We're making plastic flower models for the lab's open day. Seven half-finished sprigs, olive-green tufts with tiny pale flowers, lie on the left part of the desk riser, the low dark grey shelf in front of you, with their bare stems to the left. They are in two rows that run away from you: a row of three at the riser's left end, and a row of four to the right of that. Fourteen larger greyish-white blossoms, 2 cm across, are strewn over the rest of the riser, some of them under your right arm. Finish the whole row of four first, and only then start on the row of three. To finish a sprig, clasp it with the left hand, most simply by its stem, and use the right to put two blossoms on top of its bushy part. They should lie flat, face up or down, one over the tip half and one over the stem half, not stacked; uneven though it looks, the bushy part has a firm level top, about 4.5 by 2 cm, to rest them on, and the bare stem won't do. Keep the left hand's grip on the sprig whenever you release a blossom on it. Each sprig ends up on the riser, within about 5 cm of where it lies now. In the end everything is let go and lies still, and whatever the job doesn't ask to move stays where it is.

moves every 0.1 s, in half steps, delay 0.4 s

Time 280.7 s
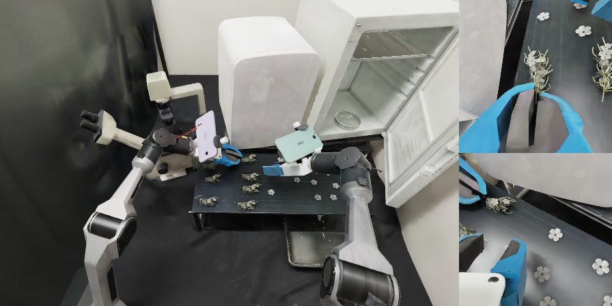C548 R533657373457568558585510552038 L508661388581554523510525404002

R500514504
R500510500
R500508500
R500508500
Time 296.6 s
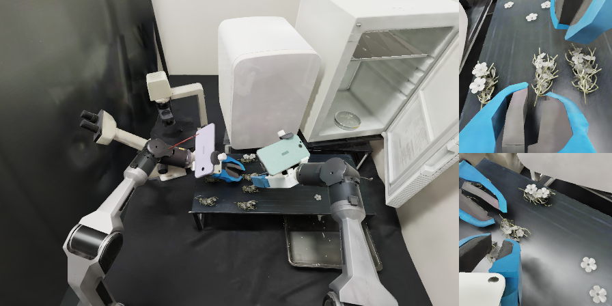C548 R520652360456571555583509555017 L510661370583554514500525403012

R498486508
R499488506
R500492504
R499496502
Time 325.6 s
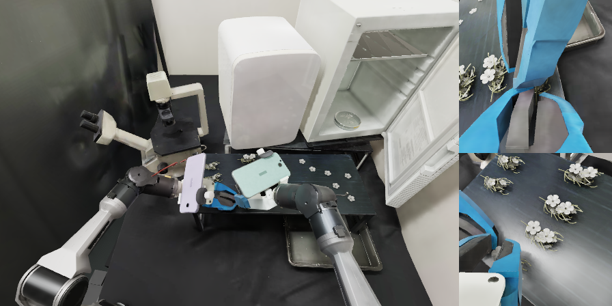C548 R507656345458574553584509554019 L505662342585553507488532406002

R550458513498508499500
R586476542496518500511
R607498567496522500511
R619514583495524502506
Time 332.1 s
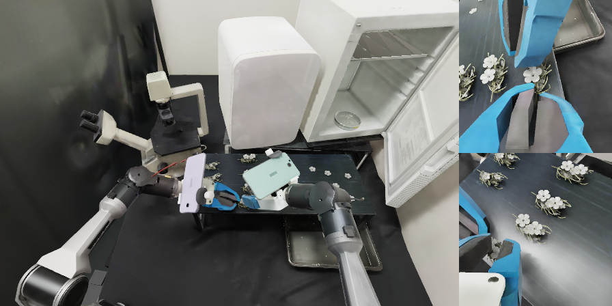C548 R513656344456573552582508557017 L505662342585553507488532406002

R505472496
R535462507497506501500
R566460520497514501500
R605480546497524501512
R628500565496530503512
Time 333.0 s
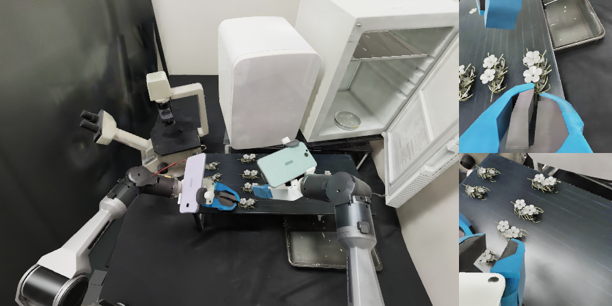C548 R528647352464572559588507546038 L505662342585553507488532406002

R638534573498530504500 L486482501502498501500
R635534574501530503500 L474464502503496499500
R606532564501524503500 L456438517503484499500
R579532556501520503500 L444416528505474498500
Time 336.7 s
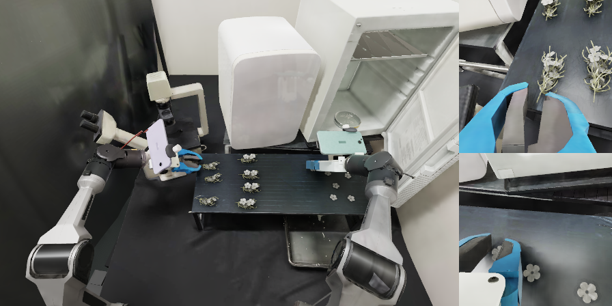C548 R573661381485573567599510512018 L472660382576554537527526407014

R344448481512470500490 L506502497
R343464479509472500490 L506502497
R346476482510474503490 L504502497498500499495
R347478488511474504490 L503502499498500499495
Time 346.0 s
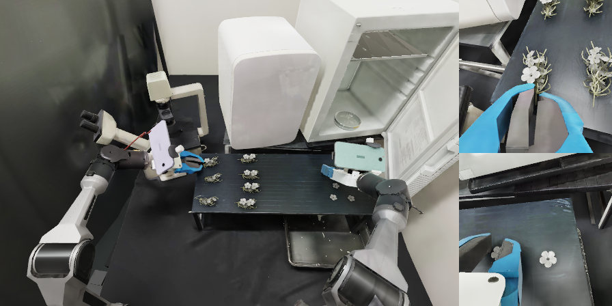C548 R587661376499563578599510493017 L473661382576554537528525407002

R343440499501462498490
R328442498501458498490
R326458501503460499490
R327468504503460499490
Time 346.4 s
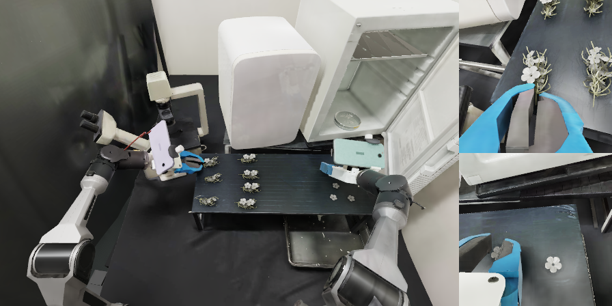C548 R580656377494563578600510499017 L473661382576554537528525407002

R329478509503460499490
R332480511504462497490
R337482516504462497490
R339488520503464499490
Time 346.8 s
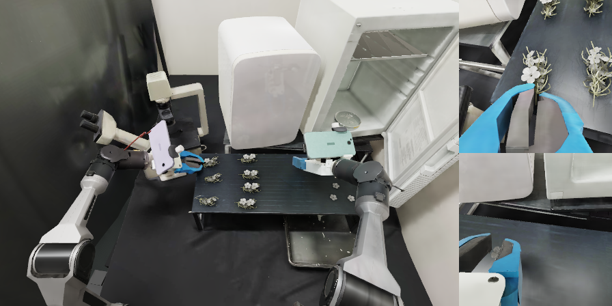C548 R551651379476562574597510523017 L473661382576554537528525407002

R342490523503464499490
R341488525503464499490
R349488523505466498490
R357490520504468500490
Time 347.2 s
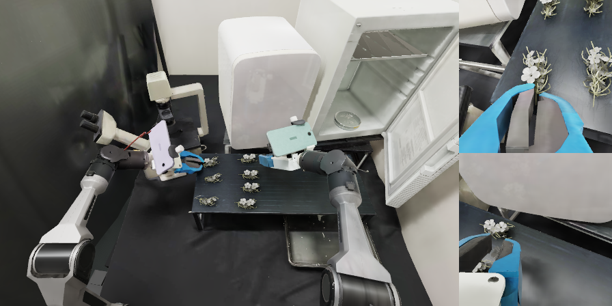C548 R521649381458562567588509546017 L473661382576554537528525407002

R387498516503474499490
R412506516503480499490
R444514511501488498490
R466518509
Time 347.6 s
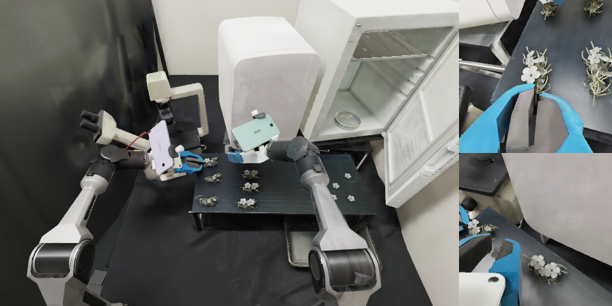C548 R494649384445561557576509564017 L473661382576554537528525407002

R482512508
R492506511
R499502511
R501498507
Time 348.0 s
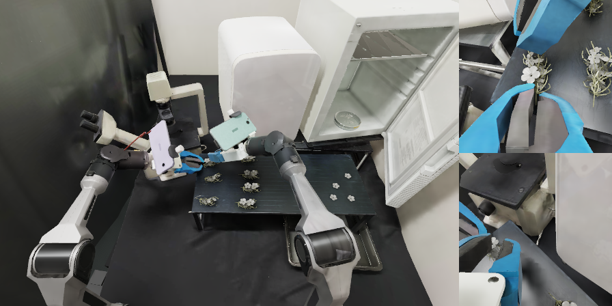C548 R482653386440562551570510571017 L473661382576554537528525407002

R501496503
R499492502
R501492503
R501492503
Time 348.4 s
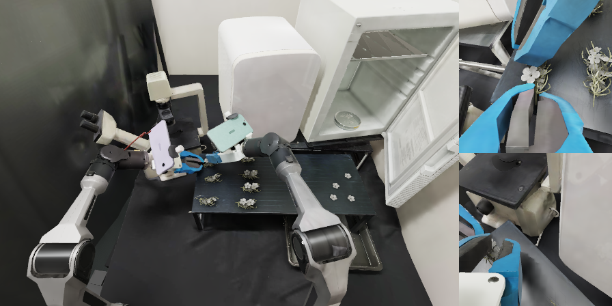C548 R481655387441562552570508571017 L473661382576554537528525407002

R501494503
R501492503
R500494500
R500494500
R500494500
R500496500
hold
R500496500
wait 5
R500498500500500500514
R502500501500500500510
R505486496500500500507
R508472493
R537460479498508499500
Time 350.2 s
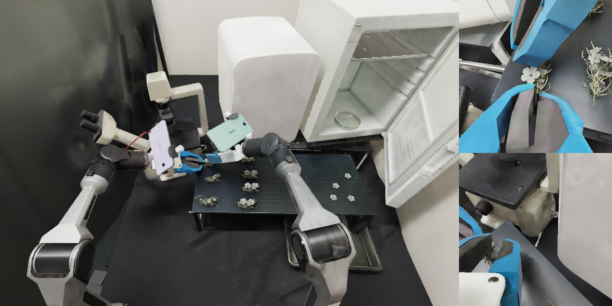C548 R481655388441562552570508571019 L473661382576554537528525407002

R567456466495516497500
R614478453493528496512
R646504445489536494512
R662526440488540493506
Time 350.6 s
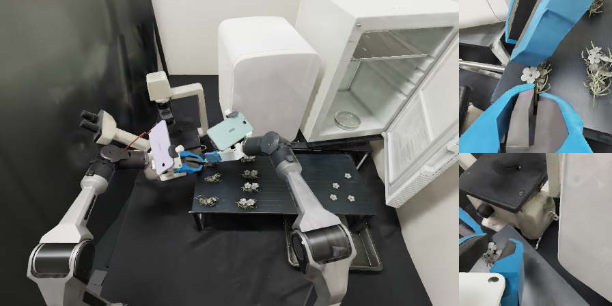C548 R481651387440560553571508570027 L473661382576554537528525407002

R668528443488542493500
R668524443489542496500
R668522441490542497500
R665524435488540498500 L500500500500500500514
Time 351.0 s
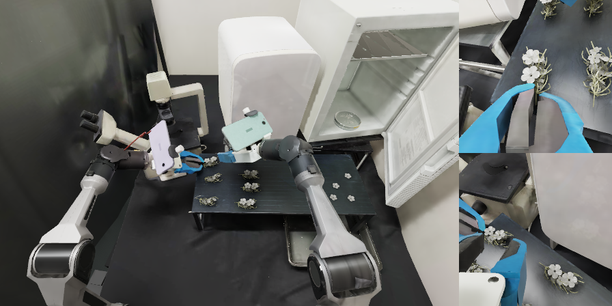C548 R501645378451562561582508557038 L473661382576554537528525407002

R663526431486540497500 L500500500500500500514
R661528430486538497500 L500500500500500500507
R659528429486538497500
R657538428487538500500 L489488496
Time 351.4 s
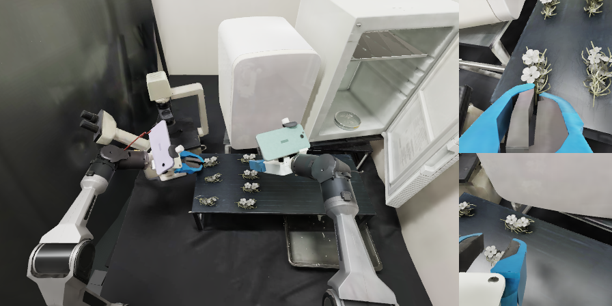C548 R529646370468564569593509535038 L473661382576554537528525407007

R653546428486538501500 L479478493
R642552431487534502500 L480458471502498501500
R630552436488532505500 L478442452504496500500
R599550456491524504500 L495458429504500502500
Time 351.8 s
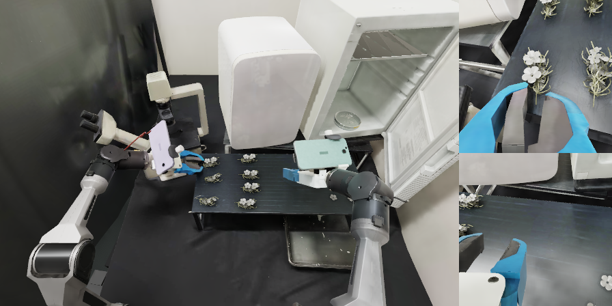C548 R556647360486568572599508511038 L473661382576554537528525407015

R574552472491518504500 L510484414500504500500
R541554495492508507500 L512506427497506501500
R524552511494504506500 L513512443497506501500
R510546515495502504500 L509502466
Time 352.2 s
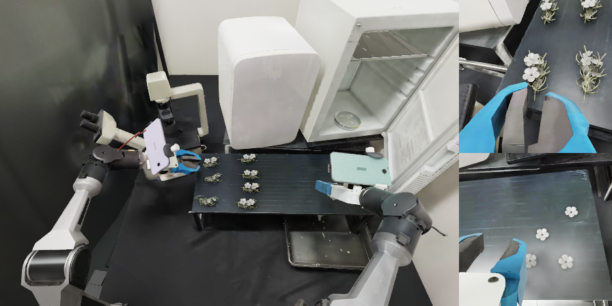C548 R580652350502570571599508490038 L471654377575553539530526408015

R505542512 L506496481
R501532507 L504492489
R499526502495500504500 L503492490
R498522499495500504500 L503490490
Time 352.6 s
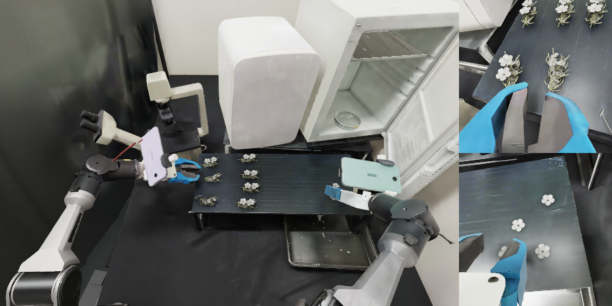C548 R585658351504572570599508486038 L472657368576554537528523407015

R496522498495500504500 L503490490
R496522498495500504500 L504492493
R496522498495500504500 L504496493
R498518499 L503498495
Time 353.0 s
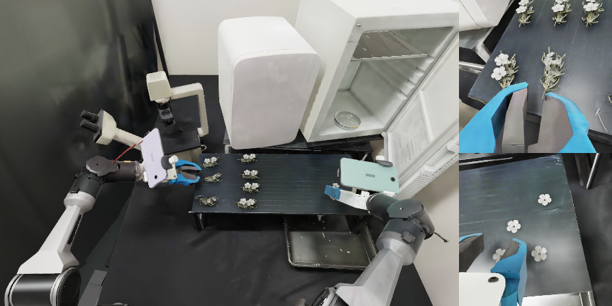C548 R586659352504572570599508486038 L472657367576554537528524407015

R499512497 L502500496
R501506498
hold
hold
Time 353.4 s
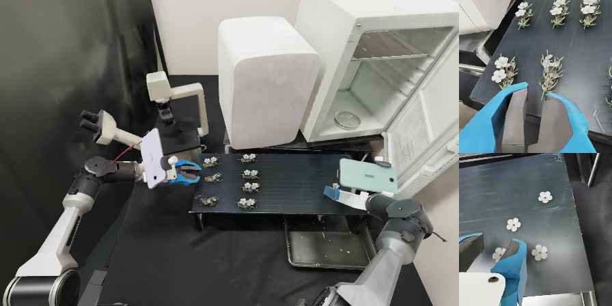C548 R585661352503573569599509486038 L472656367576553537527525407015

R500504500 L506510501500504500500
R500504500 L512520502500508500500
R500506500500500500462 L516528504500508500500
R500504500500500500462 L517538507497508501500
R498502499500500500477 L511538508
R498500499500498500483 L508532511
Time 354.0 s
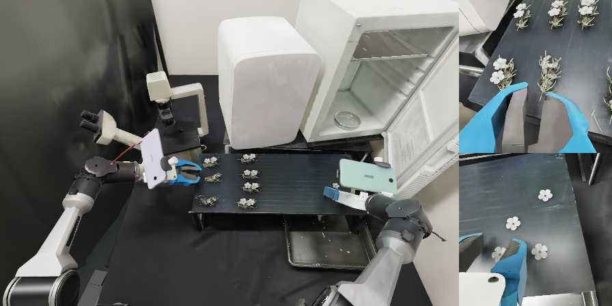C548 R585662352503573569599509486038 L473655366577553536526526407015

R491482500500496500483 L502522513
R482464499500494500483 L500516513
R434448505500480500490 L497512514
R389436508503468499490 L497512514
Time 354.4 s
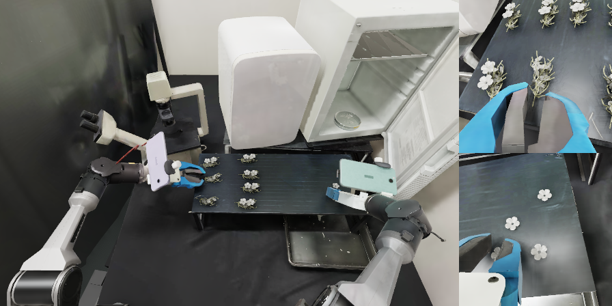C548 R585662352503572569599509486018 L476660365578553532521525406015

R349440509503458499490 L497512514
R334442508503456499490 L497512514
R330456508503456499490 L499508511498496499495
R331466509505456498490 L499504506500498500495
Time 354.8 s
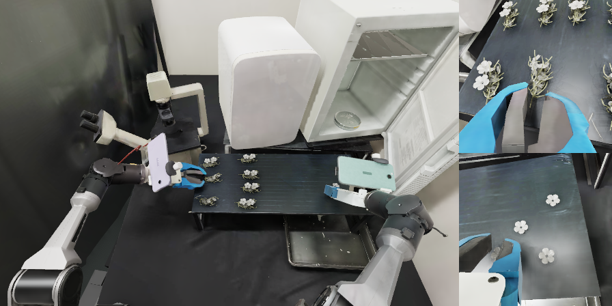C548 R578658353497573568599510494018 L476660365578553532521526406015

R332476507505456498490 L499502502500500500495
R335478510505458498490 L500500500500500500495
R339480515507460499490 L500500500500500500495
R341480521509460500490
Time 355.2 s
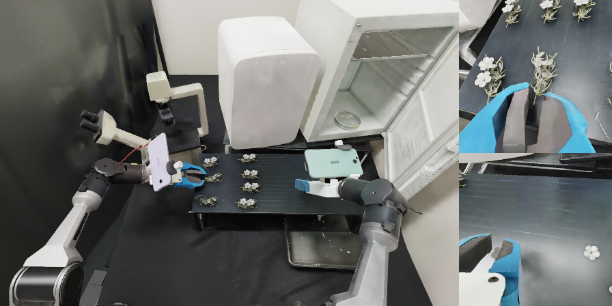C548 R549653356478573565597510521018 L476661367578553533522525406010

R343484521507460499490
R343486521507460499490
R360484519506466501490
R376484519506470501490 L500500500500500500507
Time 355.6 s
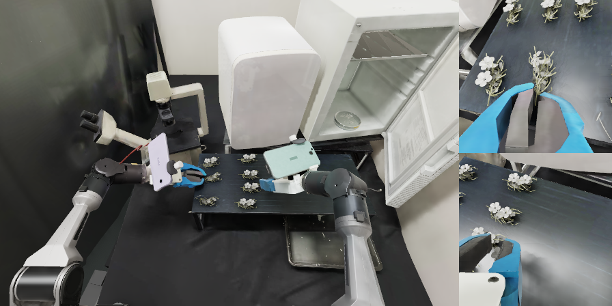C548 R521652357461572558588510546018 L476662367578553533522525406002

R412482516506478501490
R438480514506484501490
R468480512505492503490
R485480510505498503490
